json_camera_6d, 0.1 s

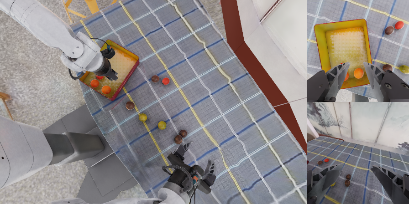R 148 164 611, 56 -49 67, 74 66 -14, 79. L -186 -125 825, 14 9 99, 76 63 -16, 38. Camera 878, 0 -20 -98
{"right": {"position": [0.148, 0.164, 0.611], "rotation": [0.378, -0.568, -0.731, 0.735, 0.664, -0.136], "gripper": 0.079}, "left": {"position": [-0.186, -0.125, 0.825], "rotation": [0.635, -0.772, -0.016, 0.760, 0.629, -0.164], "gripper": 0.038}}

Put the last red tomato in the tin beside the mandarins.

{"right": {"position": [0.148, 0.164, 0.611], "rotation": [0.378, -0.568, -0.731, 0.735, 0.664, -0.136], "gripper": 0.079}, "left": {"position": [-0.148, -0.123, 0.821], "rotation": [0.683, -0.726, -0.074, 0.706, 0.683, -0.189], "gripper": 0.038}}
